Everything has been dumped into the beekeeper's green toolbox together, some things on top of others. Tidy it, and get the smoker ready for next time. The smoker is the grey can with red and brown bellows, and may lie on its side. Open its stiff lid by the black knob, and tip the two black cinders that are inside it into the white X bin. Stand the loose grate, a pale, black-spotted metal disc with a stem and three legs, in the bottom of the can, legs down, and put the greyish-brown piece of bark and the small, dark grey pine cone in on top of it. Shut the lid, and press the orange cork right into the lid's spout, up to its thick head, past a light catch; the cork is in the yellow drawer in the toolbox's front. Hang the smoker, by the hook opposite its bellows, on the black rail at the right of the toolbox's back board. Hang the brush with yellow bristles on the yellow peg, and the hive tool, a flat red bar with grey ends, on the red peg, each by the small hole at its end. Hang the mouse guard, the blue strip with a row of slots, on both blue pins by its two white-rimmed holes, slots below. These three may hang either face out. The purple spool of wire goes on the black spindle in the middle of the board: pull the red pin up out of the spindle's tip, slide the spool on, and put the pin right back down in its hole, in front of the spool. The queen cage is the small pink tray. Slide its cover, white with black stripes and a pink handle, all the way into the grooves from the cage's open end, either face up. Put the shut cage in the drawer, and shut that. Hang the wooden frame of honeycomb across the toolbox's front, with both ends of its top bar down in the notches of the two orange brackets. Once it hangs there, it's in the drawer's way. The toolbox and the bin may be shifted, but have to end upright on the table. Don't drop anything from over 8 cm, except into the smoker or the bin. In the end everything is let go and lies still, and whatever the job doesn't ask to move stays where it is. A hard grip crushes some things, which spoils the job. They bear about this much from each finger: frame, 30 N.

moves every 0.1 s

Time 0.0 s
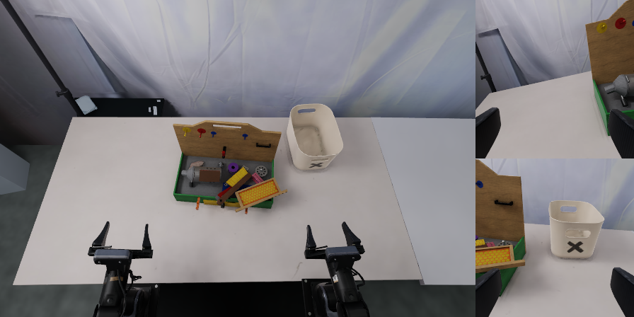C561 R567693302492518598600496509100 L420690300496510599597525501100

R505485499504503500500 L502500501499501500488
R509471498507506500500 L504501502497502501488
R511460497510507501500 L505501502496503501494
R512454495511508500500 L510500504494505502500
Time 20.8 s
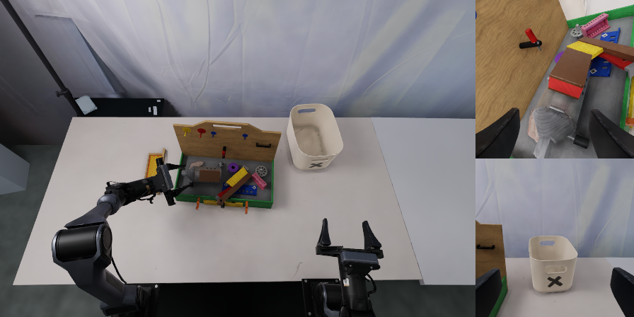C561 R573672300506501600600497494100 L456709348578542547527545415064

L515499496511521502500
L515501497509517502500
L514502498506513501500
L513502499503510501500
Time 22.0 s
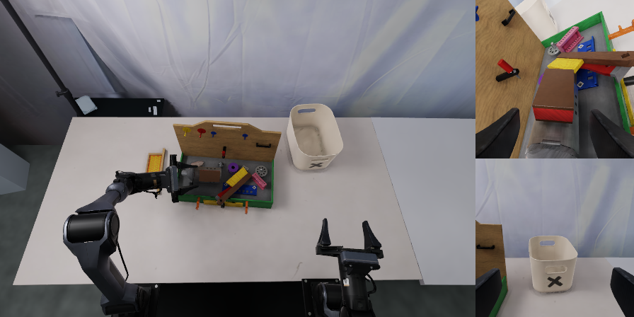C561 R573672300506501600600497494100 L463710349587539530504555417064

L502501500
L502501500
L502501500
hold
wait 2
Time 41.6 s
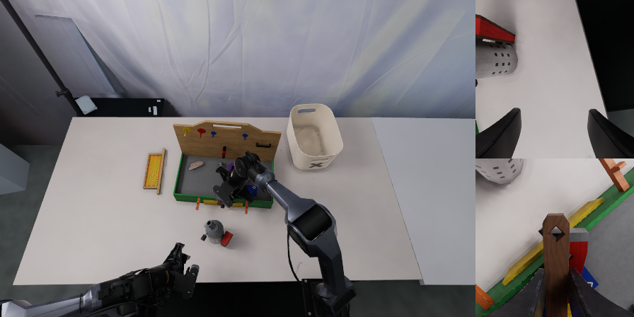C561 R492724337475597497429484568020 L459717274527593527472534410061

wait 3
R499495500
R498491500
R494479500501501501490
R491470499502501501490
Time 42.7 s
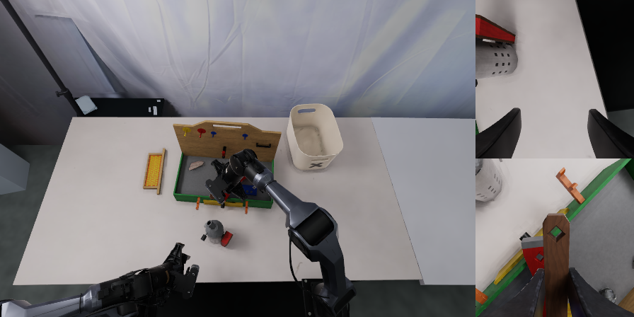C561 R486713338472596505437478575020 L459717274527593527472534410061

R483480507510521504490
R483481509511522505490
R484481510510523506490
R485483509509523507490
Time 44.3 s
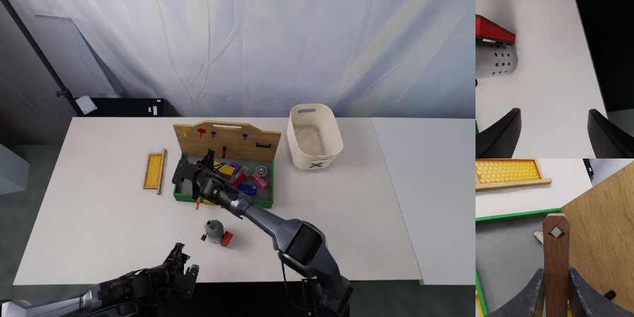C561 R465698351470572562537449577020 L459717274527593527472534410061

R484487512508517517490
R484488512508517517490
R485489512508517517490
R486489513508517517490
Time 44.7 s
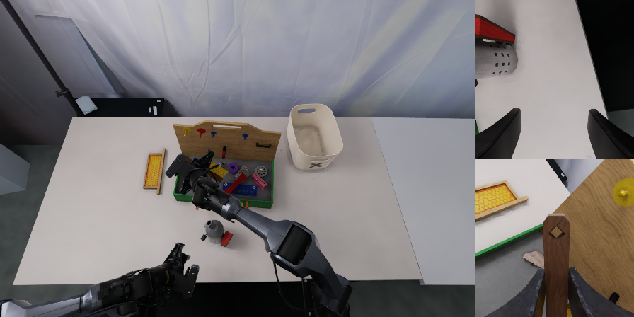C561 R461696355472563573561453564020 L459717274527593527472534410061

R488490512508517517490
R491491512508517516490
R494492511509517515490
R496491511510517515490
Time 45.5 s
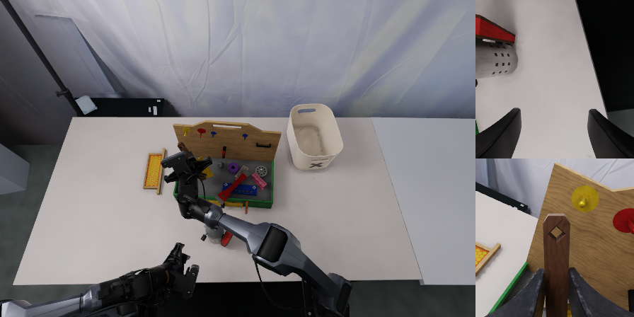C561 R456695362485540590592472527020 L459717274527593527472534410061

R501487504514515515490
R502486504514514515490
R502487505511510511490
R501488507509507507490
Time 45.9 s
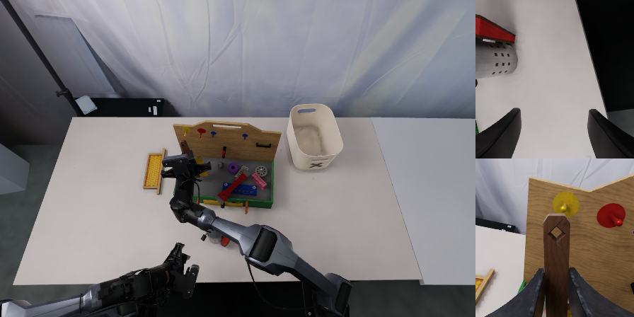C561 R456695364493529595598484512020 L459717274527593527472534410061

R501490508507504504490
R501491506506503503490
R502491507504502502490
R504492509504502501490
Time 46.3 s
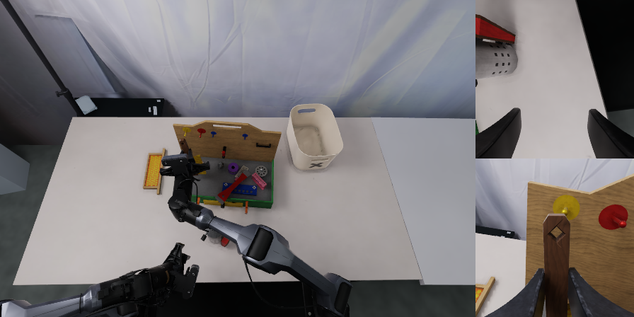C561 R455695366494527596599487510020 L459717274527593527472534410061

R504491508503502500490
R504492506503501500490
R503492503503501499490
R503493502
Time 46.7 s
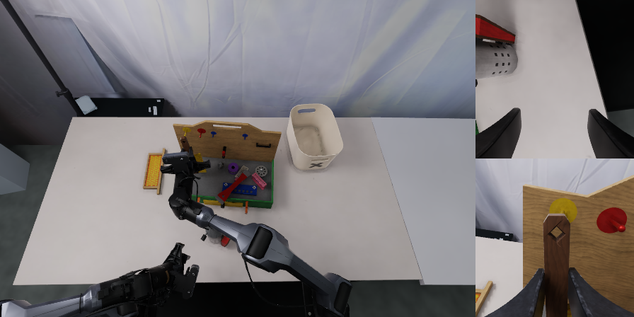C561 R456695367495526596599488509020 L459717274527593527472534410061

R502492501
R502492501
R502493501
R502494501
R502496501
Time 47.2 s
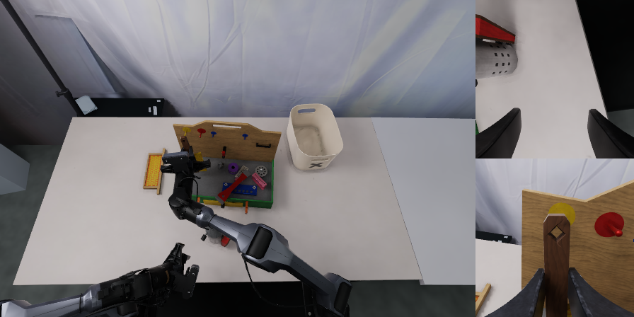C561 R456694368495524597599487508020 L459717274527593527472534410061

R501497500
R501498500
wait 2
R501498503
R502498505
R501498505
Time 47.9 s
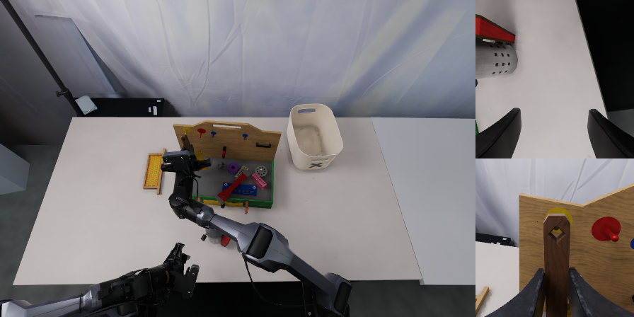C561 R457692369496523597599487507020 L459717274527593527472534410061

R500500503
R498502501
R498504499
R498504499
R498504499
R498504499
R498504499
R498504500
R498504499
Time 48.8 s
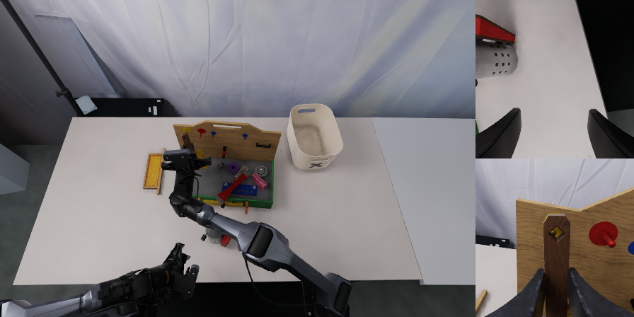C561 R457692369496523597599487507020 L459717274527593527472534410061

R498503499
R499502500
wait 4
R499501499
R498502498
R498502498
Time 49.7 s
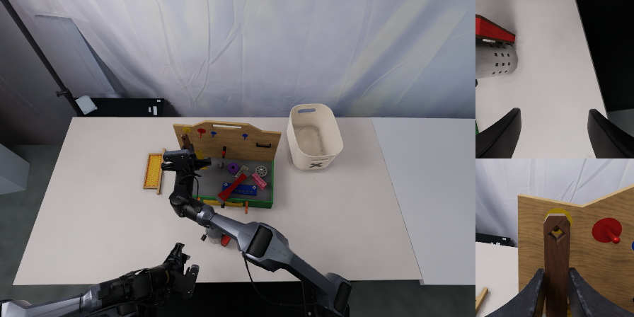C561 R457693369496524597599487508020 L459717274527593527472534410061

R499500498
R499499500
R500498501
R500498502
R499498503
R499498504
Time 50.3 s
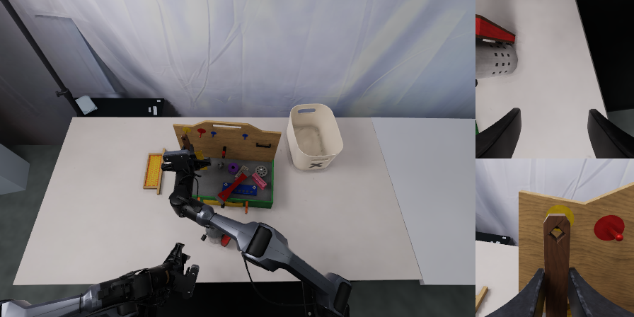C561 R456694370496524597599486508020 L459717274527593527472534410061

R500498505
R501498505
R501498506
R502499507
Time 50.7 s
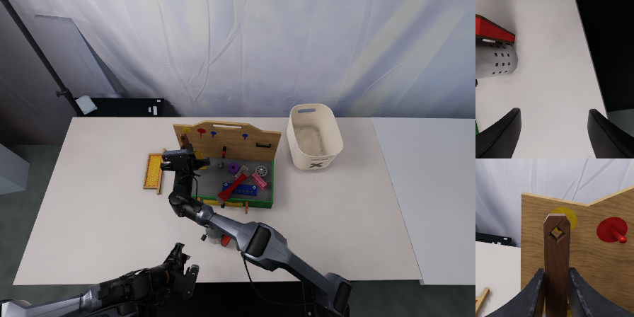C561 R456693370495524597599487508020 L459717274527593527472534410061

R502500508
R503501507
R503501507
R504501507
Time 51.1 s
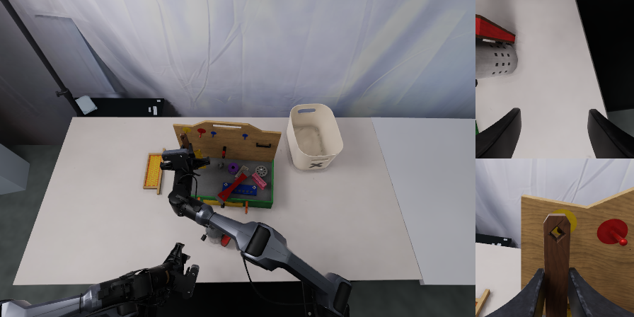C561 R456693370495524597599487508020 L459717274527593527472534410061

R504502507
R504502507
R504501507
R504501506
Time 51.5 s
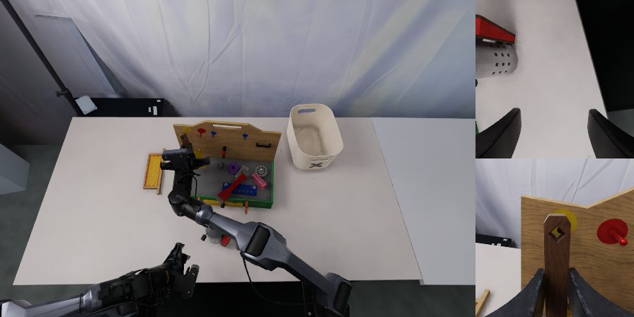C561 R456693370496524597599487508020 L459717274527593527472534410061

R504501506
R503501505
R503501504
hold
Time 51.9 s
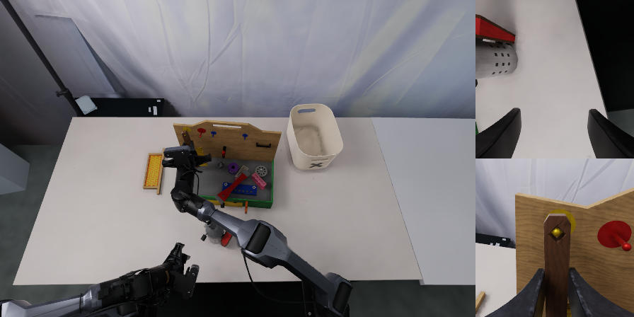C561 R456694373495524597599486509020 L459717274527593527472534410061

R499498495
R499499494
R499499494
R499499494
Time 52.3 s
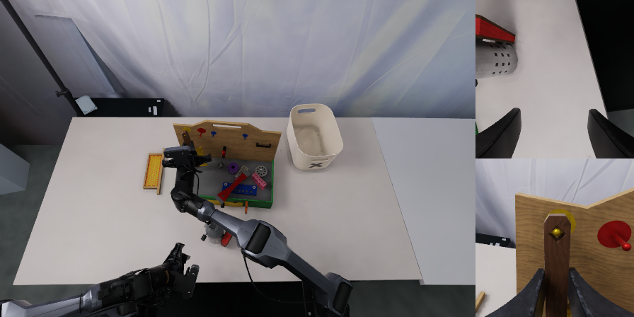C561 R456694373495524597599486508020 L459717274527593527472534410061

R499499495
R499499497
R499499498
hold
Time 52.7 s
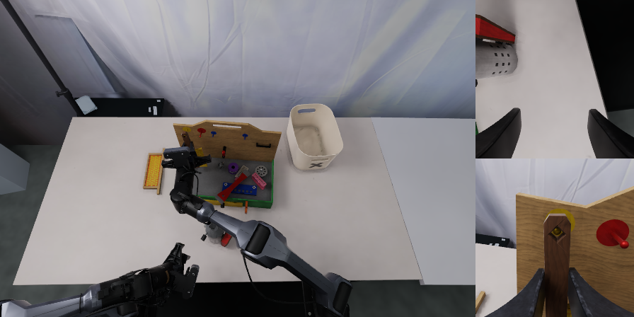C561 R456694372496524597599486508020 L459717274527593527472534410061

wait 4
R499500501
R500500503
R499500505
R499500508
R500501510
R501502513
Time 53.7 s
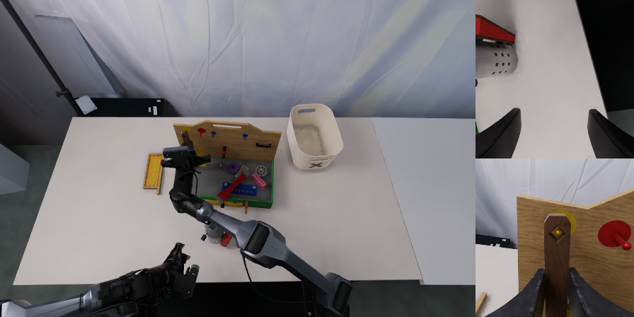C561 R456694373496524597599487507020 L459717274527593527472534410061

R501502512
R501502511
R501501508
R500500507
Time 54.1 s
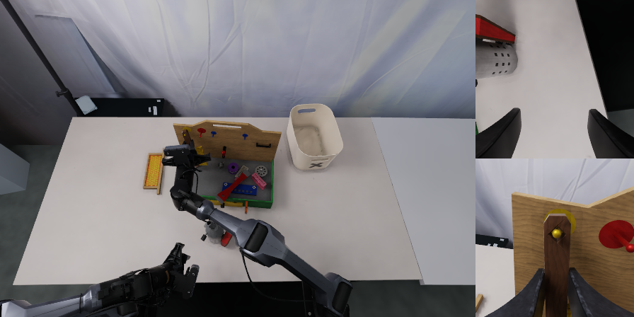C561 R456694375497524597599487507020 L459717274527593527472534410061

R500499506501499500514
R500499506501499500514
R499499506501499500511
R500499506
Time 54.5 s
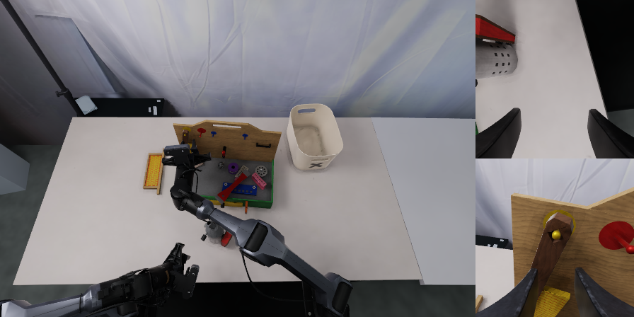C561 R456694375497524597599487507032 L459717274527593527472534410061

R500500505
R500501503
R499499497
R498498491
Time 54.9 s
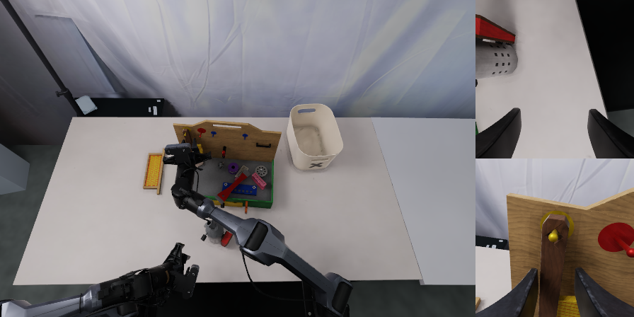C561 R457695376497524597599486507032 L459717274527593527472534410061

R498495478
R497490467
R496487462499499500500
R497486462498499498500
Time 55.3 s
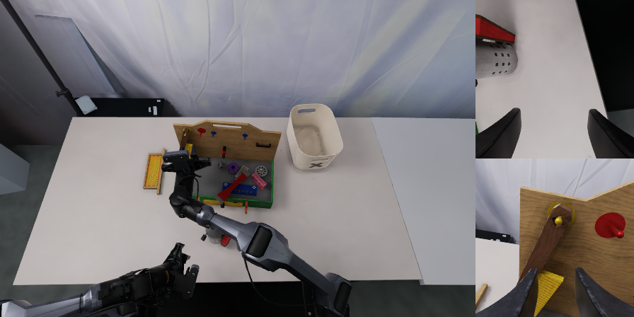C561 R456694368495525597598485509032 L459717274527593527472534410061

R502490471496498492500
R506496481493497487500
R509500489490495483500
R510502491489494481500
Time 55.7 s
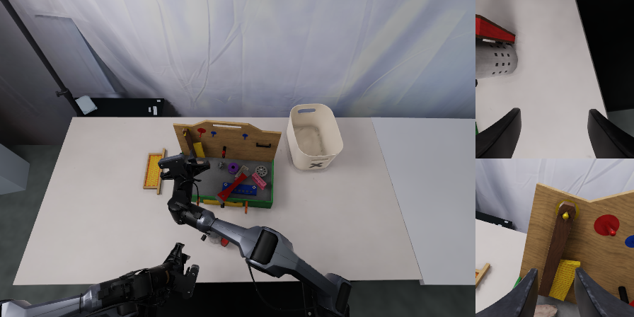C561 R457692362494532594595472516032 L459717274527593527472534410061

R509503493488492481500
R509503494488491481500
R509503494489489482500
R508503493489488482500
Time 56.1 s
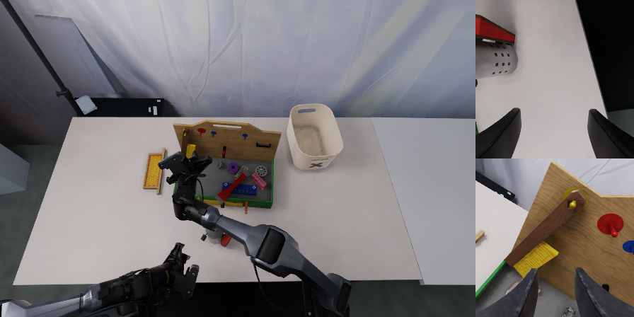C561 R460693360493545589584454529032 L459717274527593527472534410061

R508503492489488482500
R508503492489487482500
R509503492490486483500
R510503492490486484500
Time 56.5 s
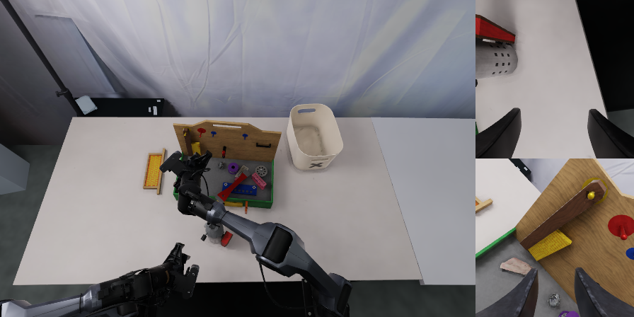C561 R462694359491556582567442546032 L459717274527593527472534410061

R510504492490485484500
R510504491490485484500
R510504491490484485500
R511504491491484485500
